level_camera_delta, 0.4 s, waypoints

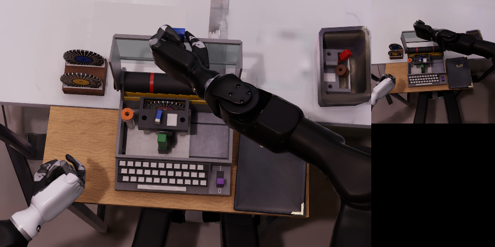R -15 998 471, 6 61 79, -100 1 6, 28, tips -28 91 161, -33 140 175, -34 100 113, -51 109 108, -69 116 101. L -243 1109 254, -27 36 89, 96 0 29, 19, tips -11 112 151, -9 161 146, 8 124 97, 22 122 94, 44 125 93. Camera 1267, 0 96 28, 100 0 0

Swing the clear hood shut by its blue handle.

R500499448508500500481t500500500m500500500 L500500500500500500505t500501500i500499500
